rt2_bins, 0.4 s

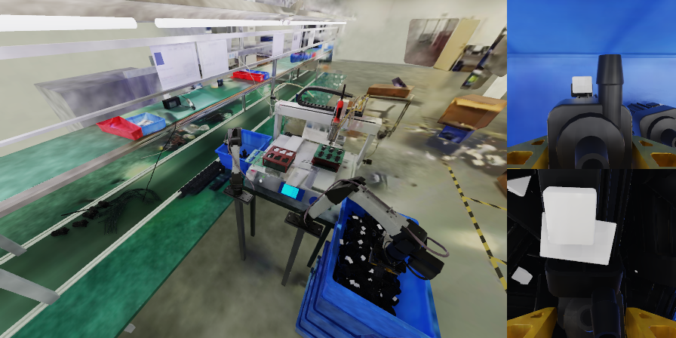R -121 -571 285, 12 -6 -99, -3 -100 6, 40. L 425 580 135, 11 41 -90, 99 2 13, 40. Camera -639 -262 1052, 66 38 -64, 50 -87 0

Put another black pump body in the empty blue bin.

0 128 128 117 131 127 128 179 129 129 124 128 127 128 181
